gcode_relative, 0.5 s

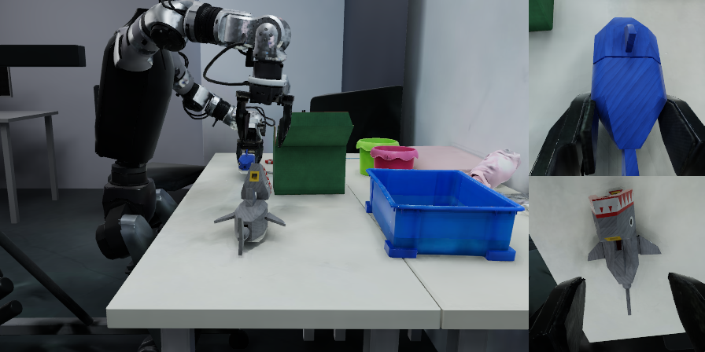R 283 -338 172, -10 9 -99, 96 -24 -12, 61. L 231 144 43, -6 -81 -58, -100 7 1, 41. Camera 307 -1138 272, -2 98 -20, 100 2 0

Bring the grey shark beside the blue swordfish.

T1 G91 G1 X-8.5 Y-13.7 Z-26.5 A-0.8 B-2.9 C0.1 S61.7
T2 G91 G1 X0.1 Y0.0 Z-0.2 A0.0 B0.0 C0.0 S28.5
